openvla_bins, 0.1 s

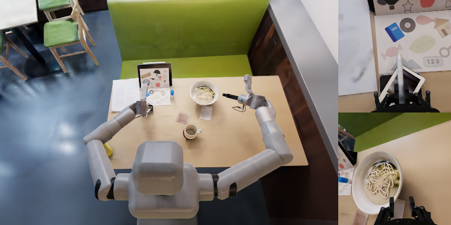R 380 -112 1267, -39 -24 89, 88 18 43, 29. L -160 -43 1368, 0 -6 100, 100 -1 0, 10. Camera 1238, 0 -46 -89

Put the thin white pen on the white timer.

128 128 128 128 128 128 108 127 128 128 128 127 127 88
